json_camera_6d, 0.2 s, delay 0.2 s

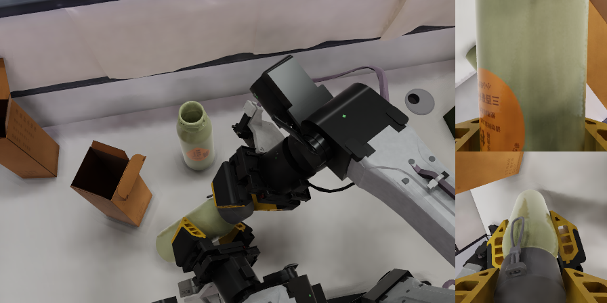R 14 69 621, -56 49 67, 81 15 56, 46. L -40 112 684, -48 -67 56, -76 1 -65, 57. Camera 802, 0 -34 -94
{"right": {"position": [0.014, 0.069, 0.621], "rotation": [-0.174, -0.860, 0.480, 0.813, 0.150, 0.563], "gripper": 0.046}, "left": {"position": [-0.040, 0.112, 0.684], "rotation": [-0.429, 0.743, 0.513, -0.762, 0.007, -0.647], "gripper": 0.057}}

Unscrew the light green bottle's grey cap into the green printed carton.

{"right": {"position": [0.016, 0.060, 0.615], "rotation": [-0.790, -0.555, -0.261, 0.254, -0.684, 0.684], "gripper": 0.000}, "left": {"position": [-0.041, 0.110, 0.684], "rotation": [-0.401, 0.749, 0.527, -0.773, 0.032, -0.633], "gripper": 0.016}}
